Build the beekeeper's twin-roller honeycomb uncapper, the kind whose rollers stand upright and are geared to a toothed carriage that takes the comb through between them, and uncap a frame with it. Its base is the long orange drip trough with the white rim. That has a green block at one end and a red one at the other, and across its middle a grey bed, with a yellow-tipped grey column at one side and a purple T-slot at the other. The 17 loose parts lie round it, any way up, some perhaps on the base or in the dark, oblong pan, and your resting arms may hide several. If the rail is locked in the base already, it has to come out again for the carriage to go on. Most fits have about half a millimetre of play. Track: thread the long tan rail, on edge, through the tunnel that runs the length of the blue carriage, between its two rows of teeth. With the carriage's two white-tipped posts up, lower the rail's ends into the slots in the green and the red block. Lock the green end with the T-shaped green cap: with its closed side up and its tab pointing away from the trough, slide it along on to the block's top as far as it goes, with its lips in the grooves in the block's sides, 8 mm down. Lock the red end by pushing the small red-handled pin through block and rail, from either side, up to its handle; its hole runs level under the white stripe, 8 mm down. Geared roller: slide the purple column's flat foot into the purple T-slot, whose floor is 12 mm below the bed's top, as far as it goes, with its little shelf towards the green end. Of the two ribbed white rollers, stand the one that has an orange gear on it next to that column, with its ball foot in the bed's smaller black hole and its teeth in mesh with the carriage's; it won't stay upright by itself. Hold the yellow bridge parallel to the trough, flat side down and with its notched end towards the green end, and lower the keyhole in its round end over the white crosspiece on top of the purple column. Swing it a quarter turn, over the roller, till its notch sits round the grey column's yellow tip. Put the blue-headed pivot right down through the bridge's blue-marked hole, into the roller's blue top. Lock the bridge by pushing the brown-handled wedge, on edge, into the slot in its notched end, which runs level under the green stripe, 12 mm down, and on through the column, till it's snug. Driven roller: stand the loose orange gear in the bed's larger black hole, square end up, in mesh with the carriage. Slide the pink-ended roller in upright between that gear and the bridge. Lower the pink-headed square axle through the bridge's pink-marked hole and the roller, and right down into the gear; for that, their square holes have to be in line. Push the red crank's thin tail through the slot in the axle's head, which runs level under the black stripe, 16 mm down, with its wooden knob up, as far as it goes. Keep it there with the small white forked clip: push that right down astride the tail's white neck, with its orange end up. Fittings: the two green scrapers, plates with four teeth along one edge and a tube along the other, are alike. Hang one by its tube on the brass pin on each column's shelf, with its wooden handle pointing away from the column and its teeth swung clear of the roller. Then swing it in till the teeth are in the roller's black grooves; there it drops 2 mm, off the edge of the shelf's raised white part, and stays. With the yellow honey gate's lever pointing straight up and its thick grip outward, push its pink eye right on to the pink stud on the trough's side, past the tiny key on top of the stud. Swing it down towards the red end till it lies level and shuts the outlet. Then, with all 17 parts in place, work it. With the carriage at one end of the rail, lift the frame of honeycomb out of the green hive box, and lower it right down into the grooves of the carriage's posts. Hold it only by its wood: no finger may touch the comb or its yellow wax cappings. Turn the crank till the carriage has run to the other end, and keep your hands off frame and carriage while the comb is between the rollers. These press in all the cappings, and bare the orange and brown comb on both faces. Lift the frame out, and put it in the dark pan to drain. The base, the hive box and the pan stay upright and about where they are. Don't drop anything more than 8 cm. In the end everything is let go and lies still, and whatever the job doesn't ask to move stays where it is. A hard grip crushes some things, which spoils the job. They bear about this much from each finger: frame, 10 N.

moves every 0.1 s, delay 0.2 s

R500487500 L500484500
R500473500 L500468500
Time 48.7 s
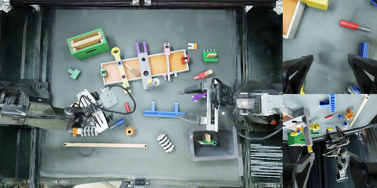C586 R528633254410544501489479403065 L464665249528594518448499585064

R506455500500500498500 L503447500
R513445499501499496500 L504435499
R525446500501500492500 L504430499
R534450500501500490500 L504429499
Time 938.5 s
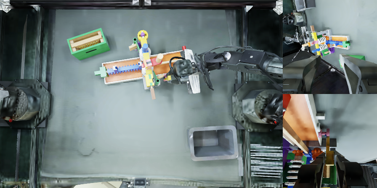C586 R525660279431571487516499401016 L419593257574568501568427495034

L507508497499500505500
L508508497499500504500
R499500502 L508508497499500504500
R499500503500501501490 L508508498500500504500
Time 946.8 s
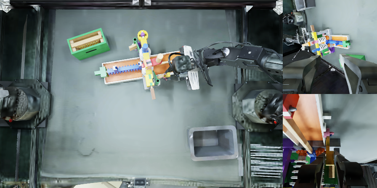C586 R524660282430571487516498401016 L419593257574568501568427494034

L508508498500500505500
L508508497500500505500
L507508496499501505500
L508508495499502505500
L508508498500500504500
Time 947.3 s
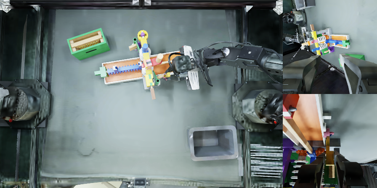C586 R524660282430571487516498401016 L419593257573568501568427494034

L508507498499499504500
L508507496499500504500
L508508496499501505500
L508508496500501505500
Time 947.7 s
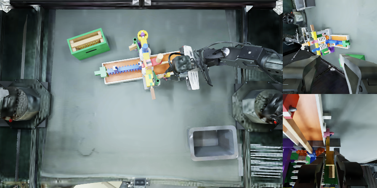C586 R524660282430571487516498401016 L419593257573568502568427495034

L507508498500500505500
L508508497499500504500
L508508496499501504500
L508508496499501505500
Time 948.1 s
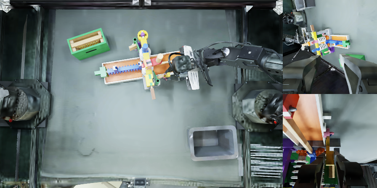C586 R524660282430571487516498401016 L419593257573568502568427494034

L507508498500500505500
L507508498499500505500
L508508497499500504500
L508507497499500504500
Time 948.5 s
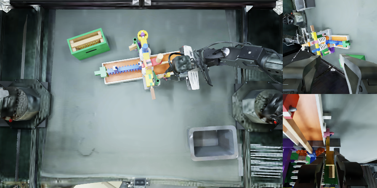C586 R524660282430571487516498401016 L419593257573568501568427494034

L508507498499500504500
L508508497499500505500
L508508497499500505500
L508508497500500505500
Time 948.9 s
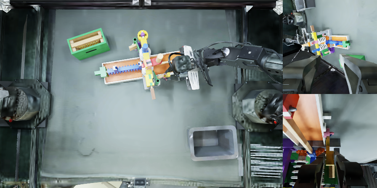C586 R524660282430571487516498401016 L419593257573568501568427494034

L508508497499500504500
L508508496500501504500
L508507497500500504500
L508508496499501505500
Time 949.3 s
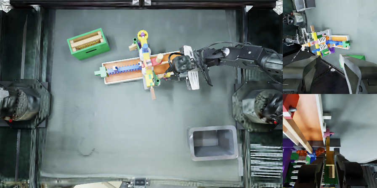C586 R524660282430571487516498401016 L419593257573568502568427495034

L507509495499501505500
L507508498499499505500
L507508497500500505500
L508508497500501505500
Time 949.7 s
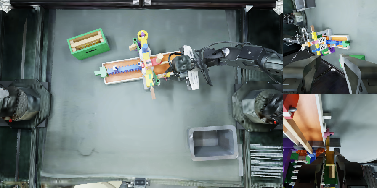C586 R524660282430571487516498401016 L419593257573568501568427495034

L508508496500501504500
L508507497499500504500
R503500500500500500509 L508507496499500504500
R506500500 L508508497499500504500
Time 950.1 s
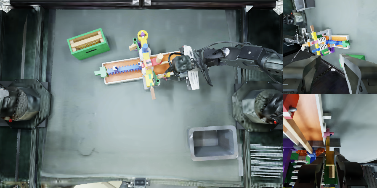C586 R524660282430571487516498401016 L419593257573568501568427494034

R507501500 L508508497499501504500
R507501499 L508508497500501505500
R508501500 L507508498499499505500
R506501499 L508508496499500505500
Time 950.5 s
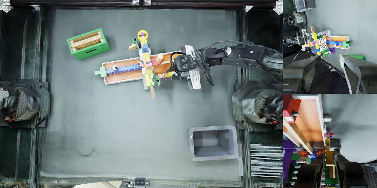C586 R526660283431571488515498401016 L419593257573568502568427494034

R507501499 L508508496499501504500
R507502499 L508508496500501504500
R506502499 L508507497500500504500
R506502499 L508508497500501505500
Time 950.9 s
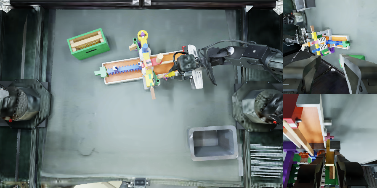C586 R528661283431571488516498401016 L419593257573568501568427495034

R507503499 L507508496499501505500
R506503499 L507508498499500505500
R505503498 L507508498499499504500
R505503499 L508508498499500504500
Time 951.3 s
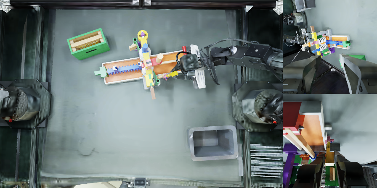C586 R530662284431571488516498401017 L419593257573568501568427494034

R504503499 L508507496499501504500
R505504498 L508508496499501505500
R506505498 L508508497499500505500
R505505498 L508508497500500504500
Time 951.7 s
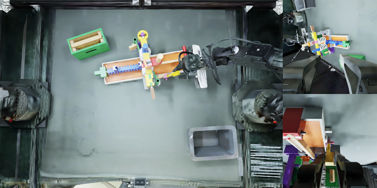C586 R532663284431571488516499401017 L419593257573568501568427494034

R505506498 L508508497500500504500
R505507499 L508508495500502505500
R504507498 L507508496500501505500
R504507498 L507508498500500505500
